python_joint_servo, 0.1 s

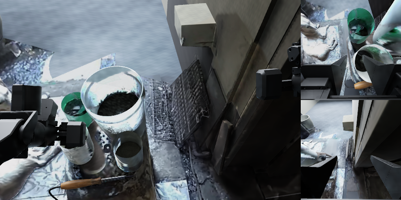R joints 0 71 74 -45 0 1, 353 -307 276, 74 1 -67, 0 -100 -2, 86. L joints -6 89 61 -32 3 2, 374 259 110, 49 -10 -86, -16 -99 2, 40. Camera 13 52 700, 60 -8 -80, -14 -99 0
right.servo_j([0.005, 1.232, 1.285, -0.784, -0.008, 0.013])
right.gripper.move(0.086)
left.servo_j([-0.113, 1.550, 1.059, -0.559, 0.047, 0.033])
left.gripper.move(0.040)

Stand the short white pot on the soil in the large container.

left.servo_j([-0.112, 1.556, 1.054, -0.547, 0.047, 0.033])
left.gripper.move(0.000)
